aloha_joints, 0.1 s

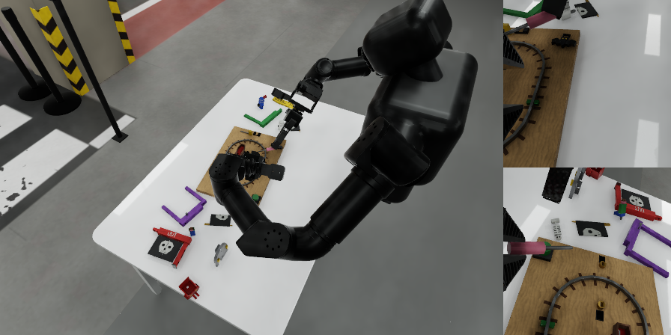R joints -32 -51 46 -109 -110 50 -20, 380 -16 198, 19 73 -66, 37 -67 -64, 12. L joints -32 50 -43 -92 -36 -53 -48, 380 92 186, 5 -65 -76, -17 75 -64, 31. Camera 49 745 1082, 31 -55 -78, -87 -50 0
[-0.561, 0.872, -0.744, -1.608, -0.620, -0.916, -0.835, 0.31, -0.556, -0.886, 0.810, -1.911, -1.917, 0.868, -0.352, 0.12]

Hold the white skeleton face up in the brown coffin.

[-0.637, 0.846, -0.785, -1.568, -0.706, -1.031, -0.854, 0.32, -0.556, -0.886, 0.810, -1.911, -1.917, 0.868, -0.352, 0.00]
